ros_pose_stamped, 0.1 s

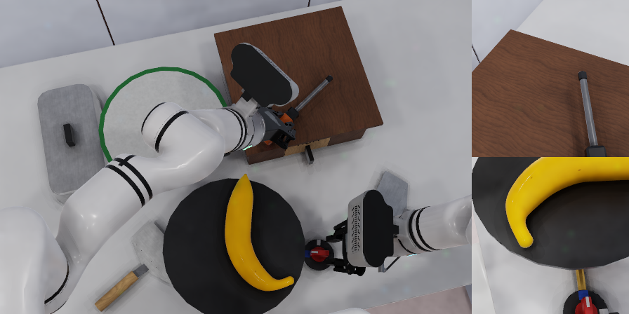R 233 -170 72, 14 42 -90, 95 -31 0, 32. L 443 -138 146, 28 -51 -82, -88 -48 0, 18. Camera 109 27 1024, 32 -8 -94, -25 -97 0
right_pose: {position: {x: 0.2329, y: -0.1696, z: 0.0720}, orientation: {x: -0.788, y: -0.572, z: -0.186, w: 0.132}}
right_gripper: {position: 0.0317}
left_pose: {position: {x: 0.4427, y: -0.1378, z: 0.1464}, orientation: {x: 0.819, y: -0.487, z: 0.261, w: 0.153}}
left_gripper: {position: 0.0178}

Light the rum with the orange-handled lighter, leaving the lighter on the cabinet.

right_pose: {position: {x: 0.2326, y: -0.1698, z: 0.0720}, orientation: {x: -0.788, y: -0.572, z: -0.186, w: 0.132}}
right_gripper: {position: 0.0321}
left_pose: {position: {x: 0.4417, y: -0.1388, z: 0.1426}, orientation: {x: 0.820, y: -0.486, z: 0.260, w: 0.155}}
left_gripper: {position: 0.0000}
